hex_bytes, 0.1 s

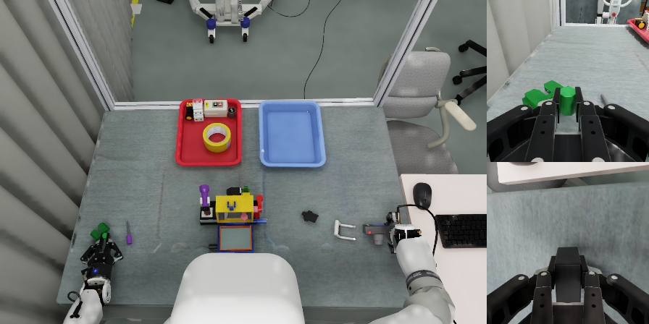R 503 1244 440, 14 88 46, 3 46 -89, 31. L -464 1235 406, -12 25 96, 99 0 12, 18. Camera 1292, 0 87 49, 100 0 0

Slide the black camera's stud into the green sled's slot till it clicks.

8047FB7DC7FC8047F8FFF85489F7FA77E7ED873FFF
